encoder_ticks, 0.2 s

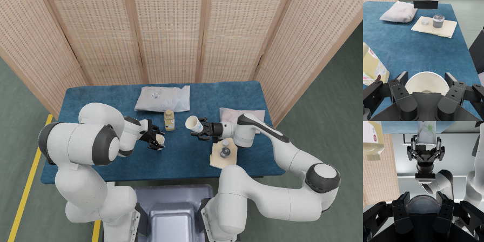R joints -103 77 68 -147 19 124 9, 385 -130 219, 0 99 17, -100 0 0, 51. L joints 7 5 -20 -152 -80 134 102, 374 34 116, 0 -75 -66, -100 -1 2, 68. Camera -171 -34 1225, 51 -3 -86, -5 -100 1
881,2927,2819,381,2266,3465,2147,51,2128,2102,1817,317,1133,3572,3205,68

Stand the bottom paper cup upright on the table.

881,2927,2819,381,2266,3465,2147,51,2120,2169,1814,348,1109,3607,3261,68
